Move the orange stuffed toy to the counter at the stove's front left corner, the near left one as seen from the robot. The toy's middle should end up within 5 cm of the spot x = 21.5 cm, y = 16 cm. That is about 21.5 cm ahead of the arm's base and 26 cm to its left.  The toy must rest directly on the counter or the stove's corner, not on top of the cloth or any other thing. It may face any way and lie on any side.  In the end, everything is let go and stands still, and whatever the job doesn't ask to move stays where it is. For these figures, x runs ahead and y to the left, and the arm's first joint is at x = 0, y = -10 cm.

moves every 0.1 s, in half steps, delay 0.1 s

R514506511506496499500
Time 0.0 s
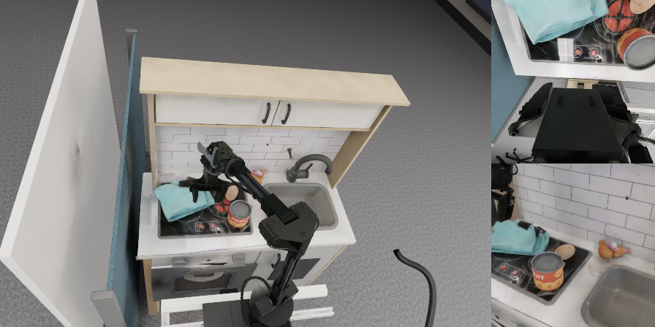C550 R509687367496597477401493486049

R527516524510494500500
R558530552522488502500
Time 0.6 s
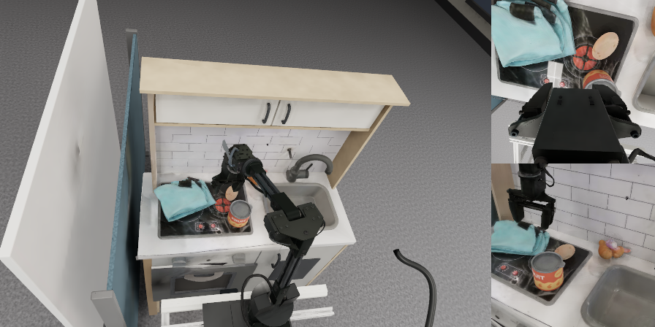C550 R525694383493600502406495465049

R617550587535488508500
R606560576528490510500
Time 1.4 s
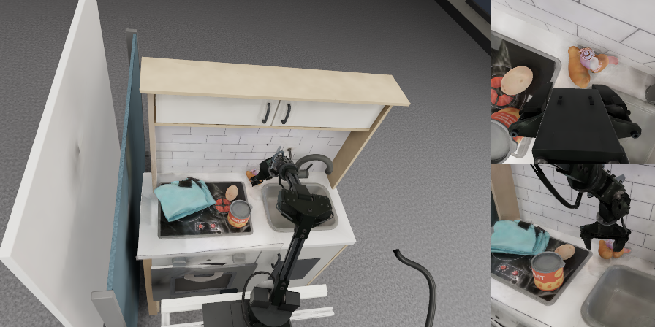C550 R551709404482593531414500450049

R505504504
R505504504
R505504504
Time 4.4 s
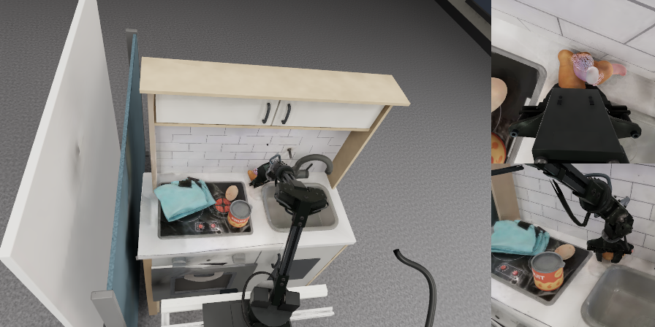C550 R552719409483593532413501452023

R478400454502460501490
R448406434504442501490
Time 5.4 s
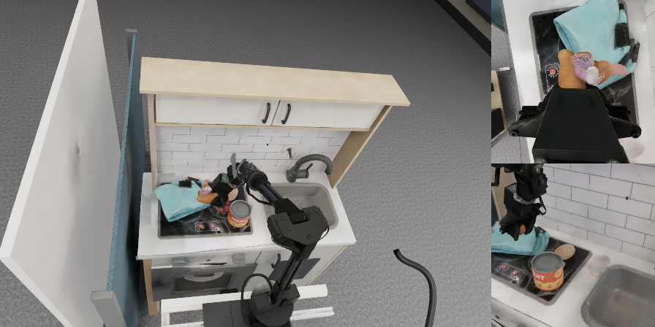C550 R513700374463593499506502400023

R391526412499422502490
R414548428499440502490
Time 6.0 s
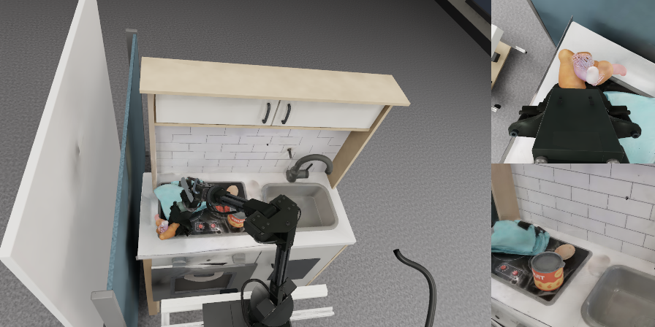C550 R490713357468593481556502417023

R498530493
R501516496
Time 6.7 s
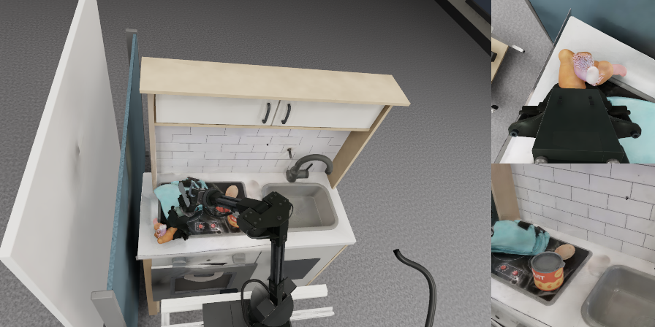C550 R489718356468593481556502417023

R501502498499500502520
R500500500499500502520
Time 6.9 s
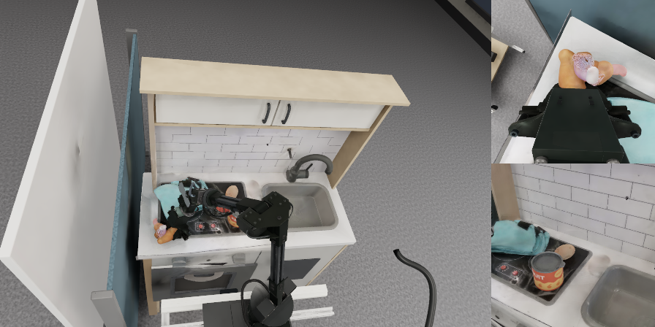C550 R489718356468593480556502417025

R500500500500500500515
R500500500
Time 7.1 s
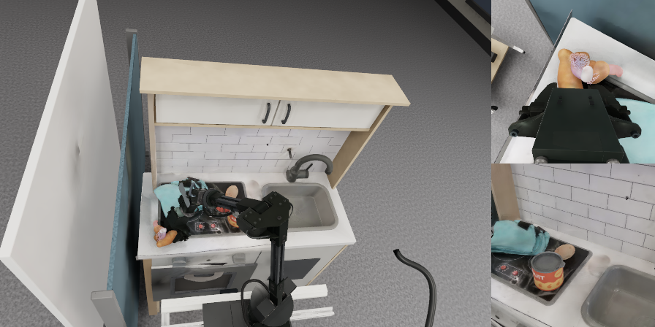C550 R489718356468593480556502417040

hold
hold
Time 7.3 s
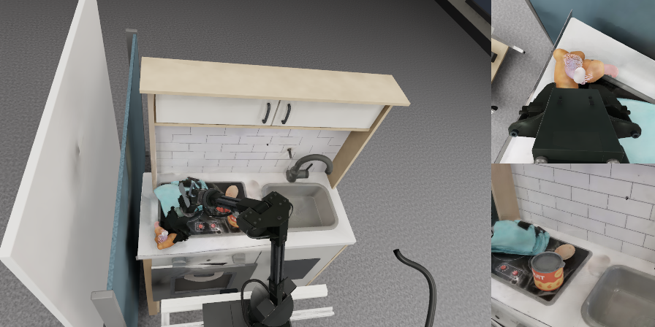C550 R489718356468593480556502417041

hold
R505488504500500500508
R508476506500500500508
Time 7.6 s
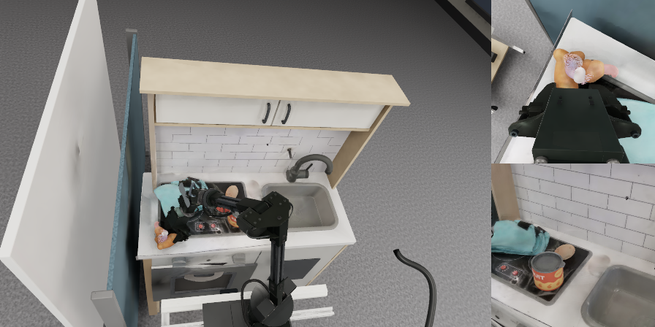C550 R489718356468593480556502417043

R519444515
R525418520
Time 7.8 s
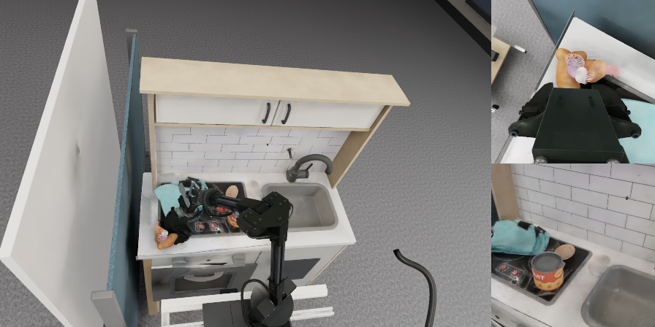C550 R490717355470593478558500419049

R524422525
R517438524505504504500
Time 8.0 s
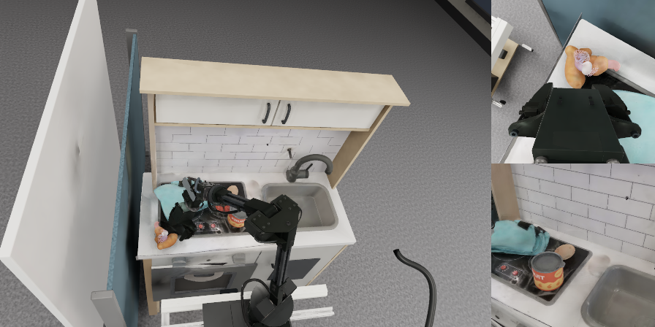C550 R493710356470593477559499419049

R510466513
R504484508
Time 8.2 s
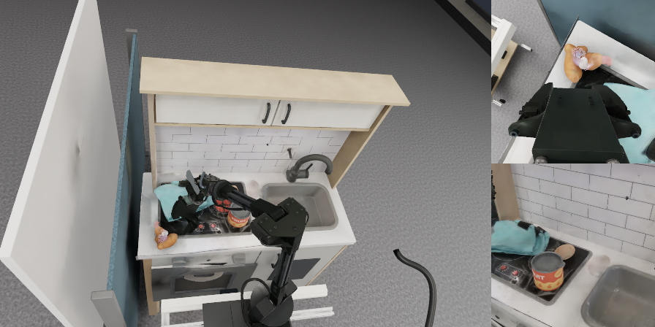C550 R495705358469592478558500419049

R502490504
R502492504
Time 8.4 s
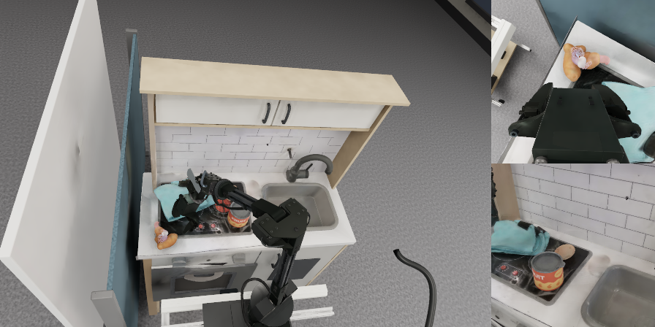C550 R495705358469592478558500419049

R502494501
R502496501
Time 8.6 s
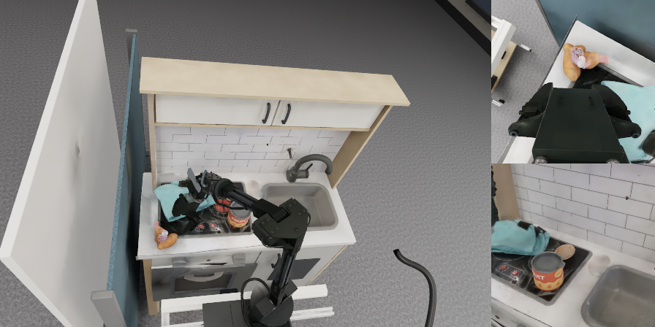C550 R495704358469593478558500418049

hold
hold
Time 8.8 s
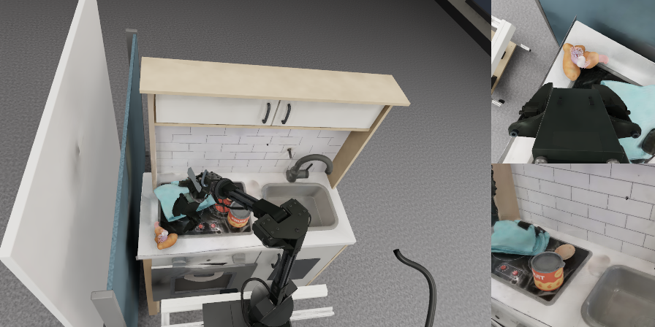C550 R495704358469593478558500418049

hold
hold
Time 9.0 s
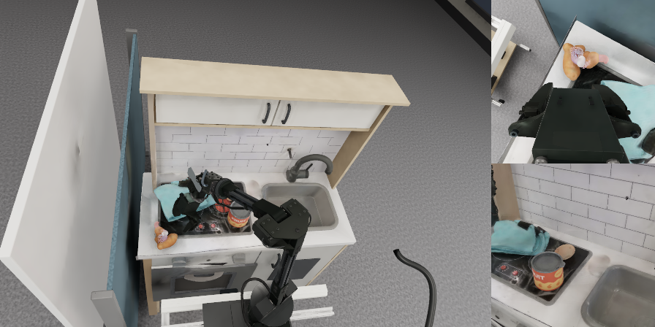C550 R495704358469593478558500418049

hold
hold
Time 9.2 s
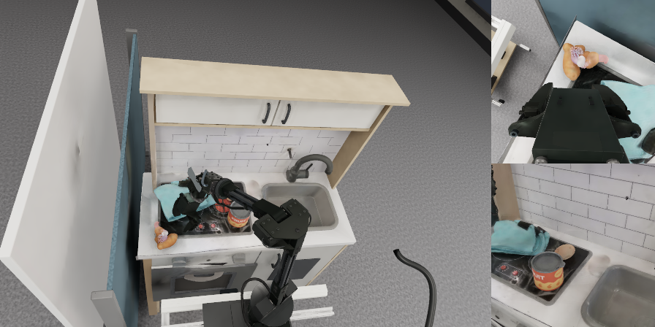C550 R495704358469593478558500418049

hold
hold
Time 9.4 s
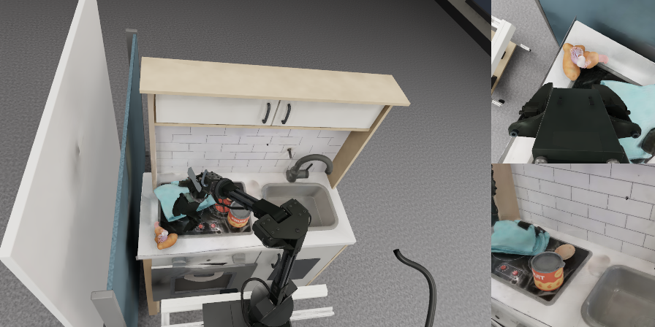C550 R495704358469593479558501418049

hold
hold
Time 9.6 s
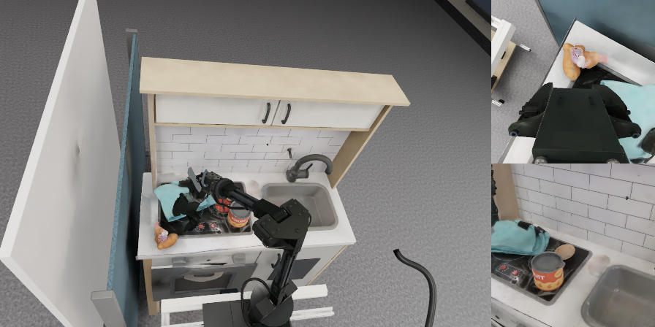C550 R495704358469593479558501418049

hold
hold
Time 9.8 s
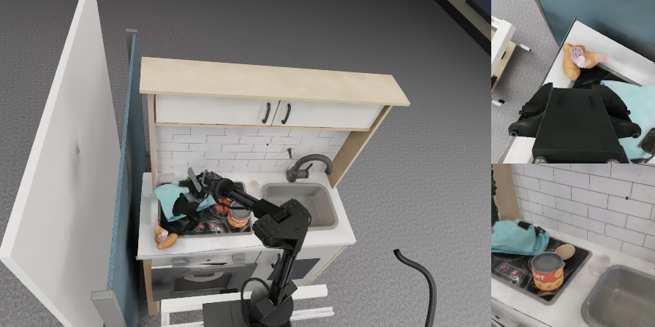C550 R495704358469593479558501418049

done
